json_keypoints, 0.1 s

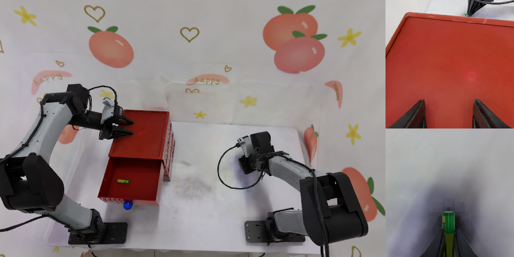R 264 -241 18, 38 19 -91, 42 -91 -2, 9. L 312 191 229, 9 -83 -55, -99 -10 -1, 40. Camera -89 -44 866, 52 2 -85, -1 -100 -2
{"right": {"points": [219.2, -264.3, 127.1, 258.2, -228.0, 18.6, 270.4, -254.7, 18.0]}, "left": {"points": [301.7, 290.6, 294.9, 282.0, 187.9, 228.7, 342.2, 194.0, 229.0]}}

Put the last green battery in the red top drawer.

{"right": {"points": [217.2, -227.7, 183.4, 253.7, -191.1, 74.4, 266.9, -211.8, 74.6]}, "left": {"points": [304.2, 292.2, 292.0, 283.8, 190.7, 224.2, 343.4, 196.7, 223.8]}}
